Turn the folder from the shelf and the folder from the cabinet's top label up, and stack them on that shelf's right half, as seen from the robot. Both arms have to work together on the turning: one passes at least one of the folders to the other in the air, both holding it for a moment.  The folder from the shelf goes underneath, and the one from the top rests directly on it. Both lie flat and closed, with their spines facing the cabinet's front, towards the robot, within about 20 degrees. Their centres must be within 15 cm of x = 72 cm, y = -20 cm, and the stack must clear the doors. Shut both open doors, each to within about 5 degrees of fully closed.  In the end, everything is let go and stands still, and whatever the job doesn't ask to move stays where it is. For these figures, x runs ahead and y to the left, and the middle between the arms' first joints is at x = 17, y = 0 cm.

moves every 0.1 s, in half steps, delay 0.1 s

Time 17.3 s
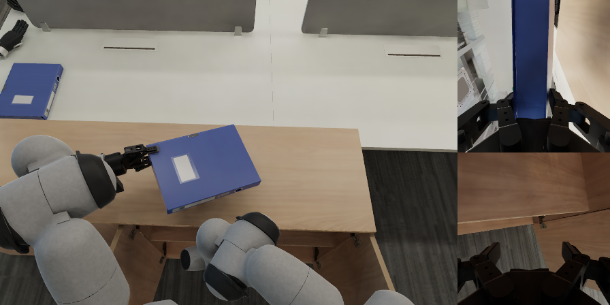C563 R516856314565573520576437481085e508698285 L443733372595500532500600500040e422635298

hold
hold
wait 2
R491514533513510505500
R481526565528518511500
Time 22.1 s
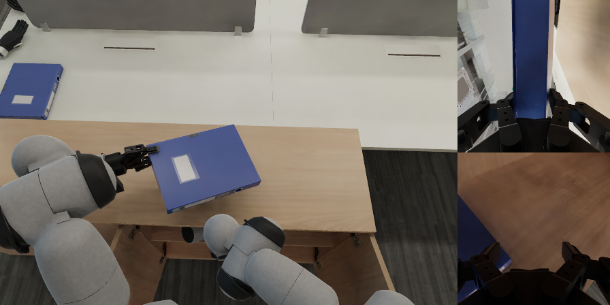C563 R503862357549576543574489434085e515715286 L443733372595500532500600500040e422635298

R498516516492496514500
R499518518490496516500
R499520518487494517500
R497522518487492517500
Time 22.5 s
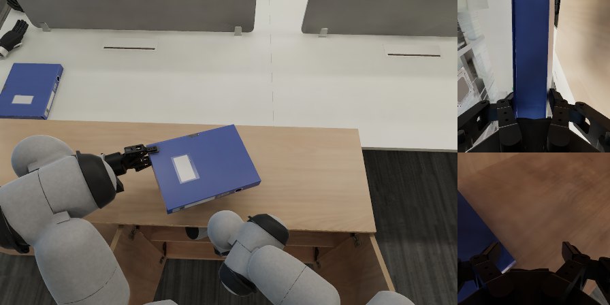C563 R503864359542581541576493435085e517715289 L443733372595500532500600500040e422635298

R497524512489494512500
R498524506493494504500
R496526499498494501500
R490530497
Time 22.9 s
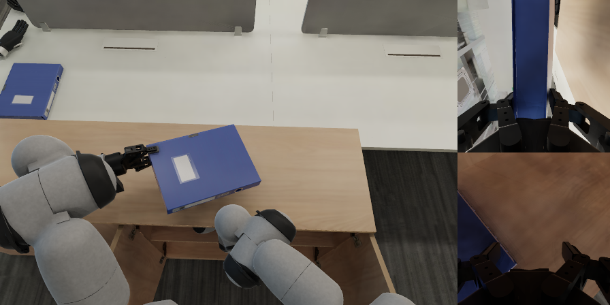C563 R504865360538585537576494436085e520715292 L443733372595500532500600500040e422635298

R491534496e517538496
R493534496e520540495
R497536497
R500532494
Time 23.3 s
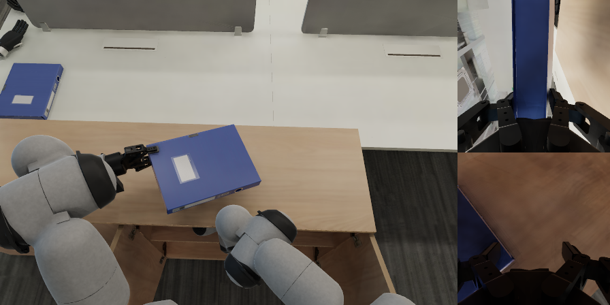C563 R503867359537585538578494438085e521716292 L443733372595500532500600500040e422635298

R504536486
R506538479
R510540470
R513542458
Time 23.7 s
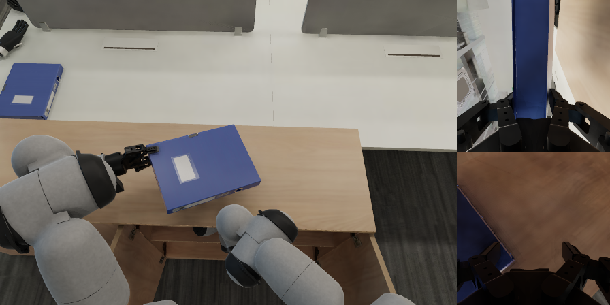C563 R503867359537585538578495437085e521716292 L443733372595500532500600500040e422635298

R518542445
R523540434
R527540428
R528532433e484506481
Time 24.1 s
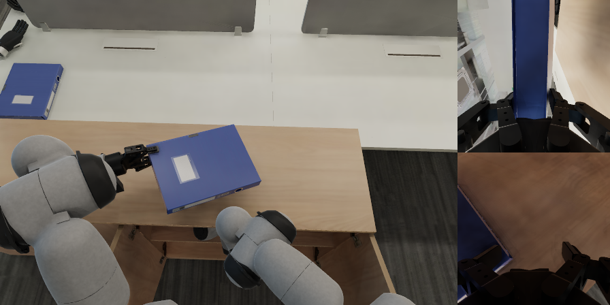C563 R505870352536585537577495437085e520716291 L443733372595500532500600500040e422635298

R526526447e486508482
R520520464
R515518473
R508516486
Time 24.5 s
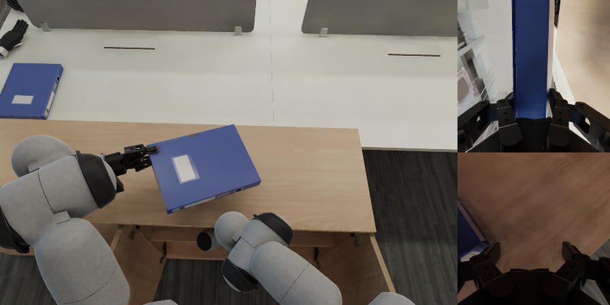C563 R508873344537585537578493437085e518716290 L443733372595500532500600500040e422635298

R504516491
R504516491
R507518489
R507520487
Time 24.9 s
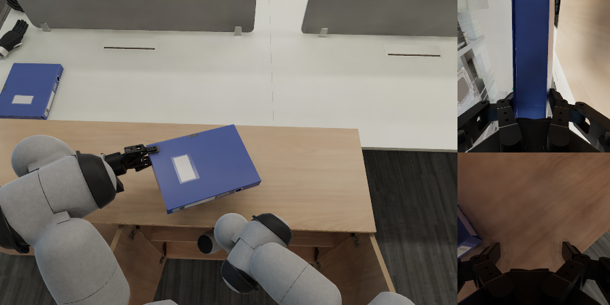C563 R509874342537586536577493437085e518716289 L443733372595500532500600500040e422635298

R509520488e501520490
R507518496e502518492
R504518501
R503518505
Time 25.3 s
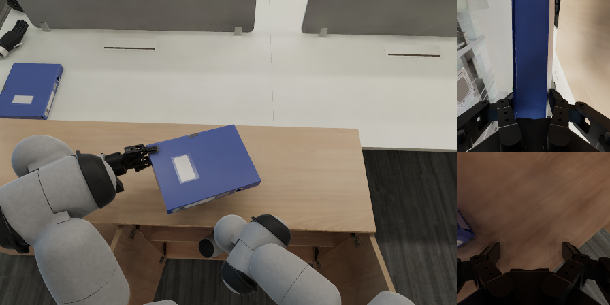C563 R509875339536585537578494438085e517717288 L443733372595500532500600500040e422635298

R502520507
R500500500500500500500
hold
hold
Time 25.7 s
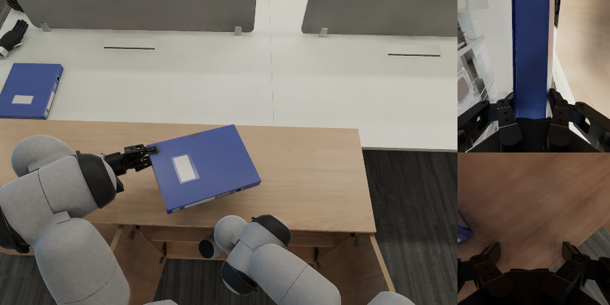C563 R509876339536586537578493438085e518717288 L443733372595500532500600500040e422635298

hold
R503500503
R503500503
R503500503
R503500503
R503500503
R501500502
R501500502
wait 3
R494478517506496493500
R488456530511492488500
R481438543517490482500
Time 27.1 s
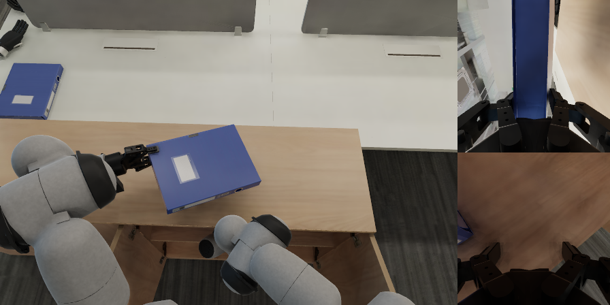C563 R509874341537585538578493438085e517715288 L443733372595500532500600500040e422635298

R476424545520488478500
R475430549520488478500
R476438552518490480500
R484464547507496489500
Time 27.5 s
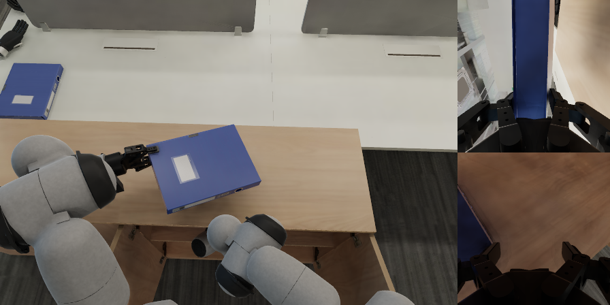C563 R506864349542577548580493441085e514711287 L443733372595500532500600500040e422635298

R489488541496502499500
R493504535490506506500e533510531
R495512528490508508500
R489522518487508511500
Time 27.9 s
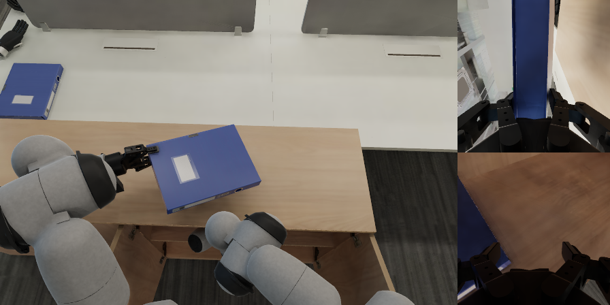C563 R506861355543576548579493440085e515710289 L443733372595500532500600500040e422635298

R485528511486506513500
R482530506486506513500
R481534503486506515500
R483534504488504513500
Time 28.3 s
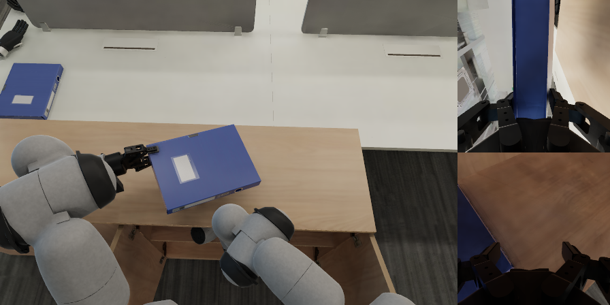C563 R505862357540581543578495437085e518710293 L443733372595500532500600500040e422635298

R483532502489504510500
R485530500492502506500
R485528496495502505500
R483526495495500503500
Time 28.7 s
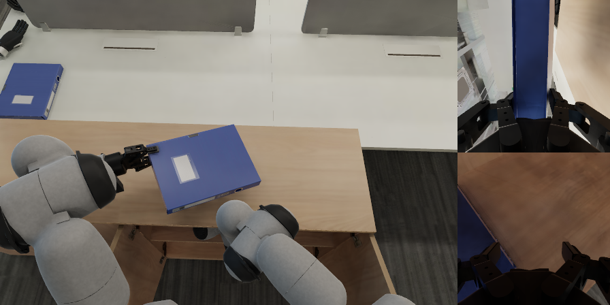C563 R505863357538583541577496437085e520710294 L443733372595500532500600500040e422635298

R483526495
R485524496
R486520498
R489514503
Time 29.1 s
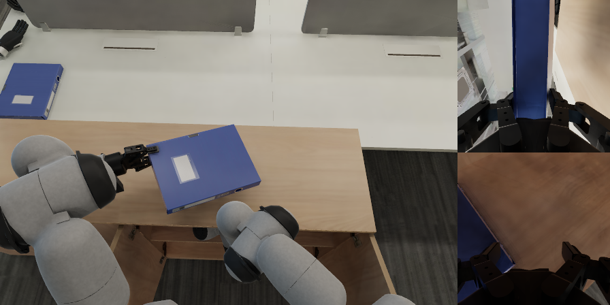C563 R505866356538584539577495437085e521712294 L443733372595500532500600500040e422635298

R490506508
R494498509
R497496505
hold
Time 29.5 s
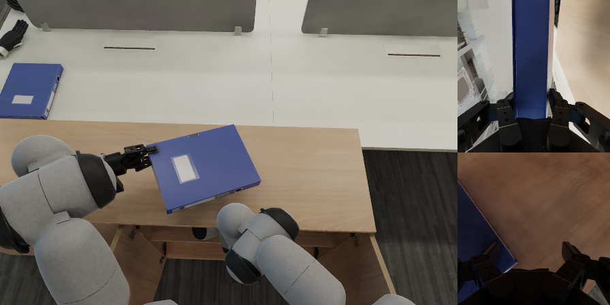C563 R503867357537584540578496437085e521714293 L443733372595500532500600500040e422635298

hold
R503498497
R503498497
R503498497
R503498497
R503498497
R503498497
R503498497
R503498497
R503498497
R502498499
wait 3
R501504498
R501516498
R501526496
R502540494
R504548486
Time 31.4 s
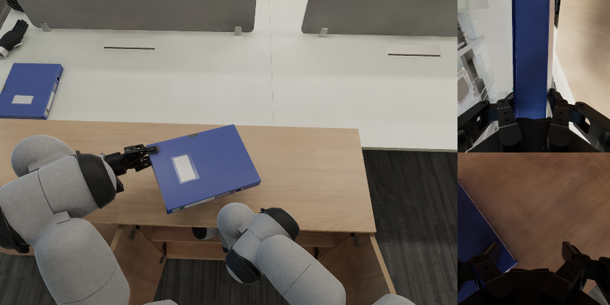C563 R503867357537584539577496437085e522715293 L443733372595500532500600500040e422635298

R506554479
R509558467
R511556459
R510548455
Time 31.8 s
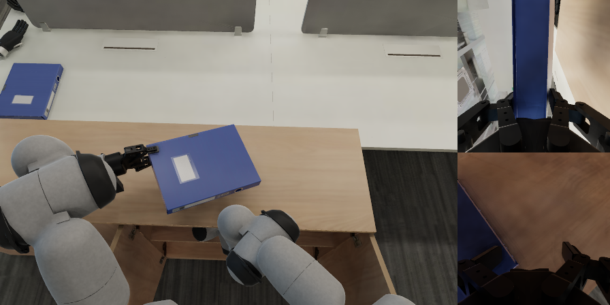C563 R504871354538584538577494436085e522717293 L443733372595500532500600500040e422635298

R509540457
R512538445
R516540432
R518538422
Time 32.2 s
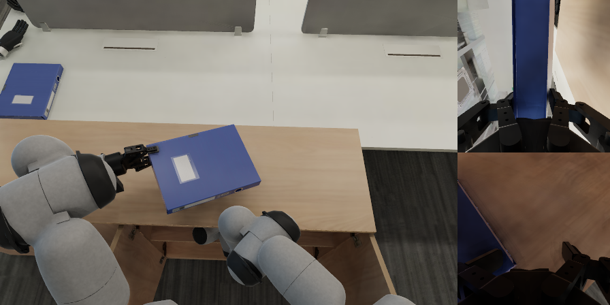C563 R504871353538583540576496435085e522718293 L443733372595500532500600500040e422635298

R520536414
R523534411494496500500
R523528419494496500500
R524534413494496500500e487500488
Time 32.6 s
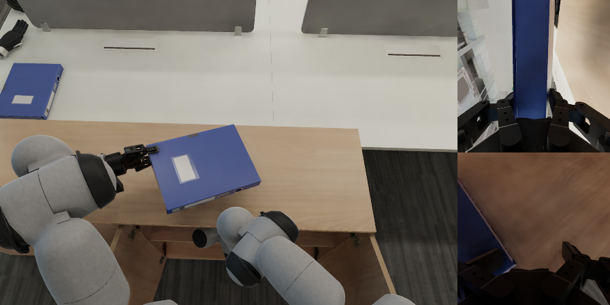C563 R504871351538583541576497435085e521717292 L443733372595500532500600500040e422635298

R525536411494496500500
R526536414494496500500e489504487
R527540410494496500500e489506485
R528534416494494500500
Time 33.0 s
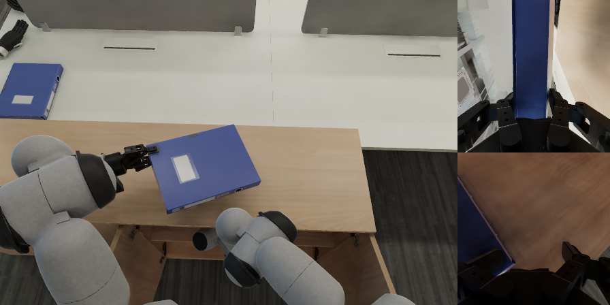C563 R505871347538583541576497435085e520715292 L443733372595500532500600500040e422635298

R525532426494496500500
R523528434494496500500
R521524441494496500500
R522524448494496500500e500514492
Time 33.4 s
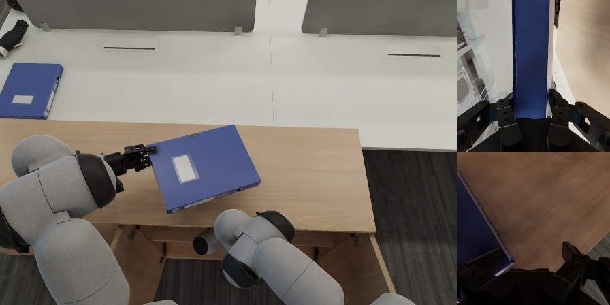C563 R506871344538583540576497435085e519714291 L443733372595500532500600500040e422635298

R500500500500500500500
R500500500
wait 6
R494478507506494491500
R488456513513490481500
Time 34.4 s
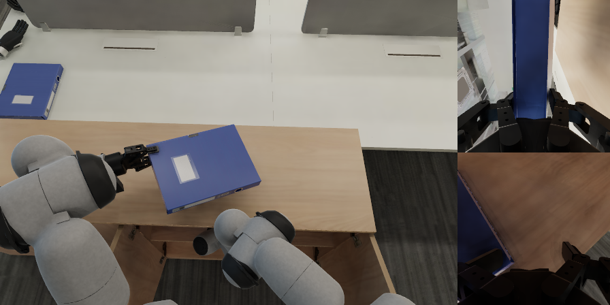C563 R506871344538583540576496435085e518714291 L443733372595500532500600500040e422635298

R490446532516486477500
R487444542516486479500
R491454541510490486500
R501472544503494495500
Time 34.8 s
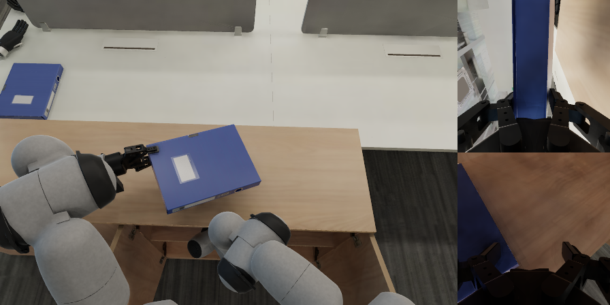C563 R504865348544576548579493439085e516712289 L443733372595500532500600500040e422635298

R507486545500496500500
R507494543497498503500
R502500540495498505500
R497508534494498507500
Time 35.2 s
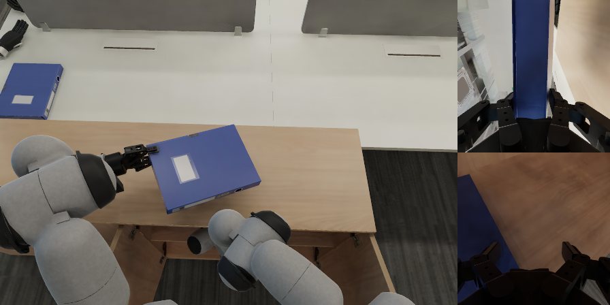C563 R505863352544576547579492440085e517711291 L443733372595500532500600500040e422635298

R492512531496498509500
R487518526495498511500
R488522524495498511500
R489522520496498509500
